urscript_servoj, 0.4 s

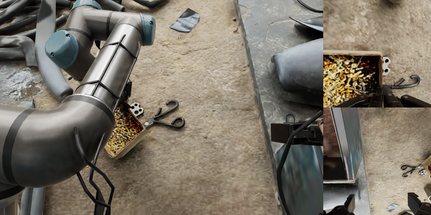R joints 46 -128 111 -96 -70 -41, 373 -233 428, 49 0 -87, -1 100 -1, 88. L joints 82 -41 57 -293 111 -46, 628 127 91, 7 -37 -92, 58 -74 34, 4. Camera 151 -4 860, 52 2 -85, 2 -100 -1
servoj([0.8018, -2.2266, 1.9444, -1.6739, -1.2293, -0.7186]) # right
rq_move(0) # right
servoj([1.4267, -0.7203, 1.0009, -5.1202, 1.9342, -0.8069]) # left
rq_move(243) # left

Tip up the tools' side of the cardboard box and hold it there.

servoj([1.4644, -0.7768, 1.0827, -5.2018, 1.9989, -0.7764]) # left
rq_move(255) # left
